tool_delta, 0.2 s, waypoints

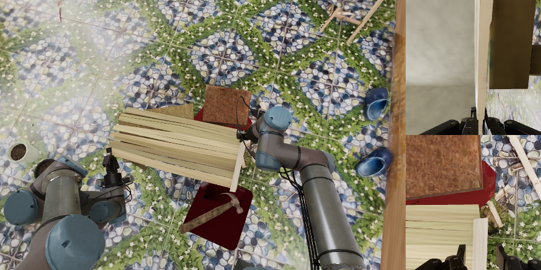R 194 892 222, -12 99 1, 96 12 -24, 44. L -437 957 193, -23 0 97, -1 100 0, 7. Camera 959, 0 96 27, 100 0 0

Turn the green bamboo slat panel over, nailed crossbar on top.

R496498500492501502501 L500500500500500500493
